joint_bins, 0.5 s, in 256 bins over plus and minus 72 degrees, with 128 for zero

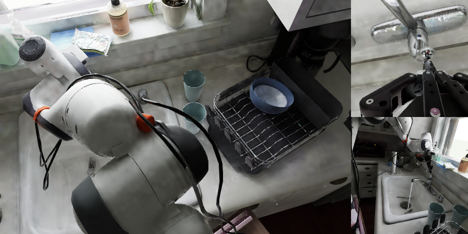R joints -2 19 4 -103 -18 137 46, 709 -8 196, 27 -18 -94, 52 86 -2, 0. Camera 53 27 993, 41 -27 -87, -55 -83 0

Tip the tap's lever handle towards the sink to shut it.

128 127 128 127 128 128 128 0
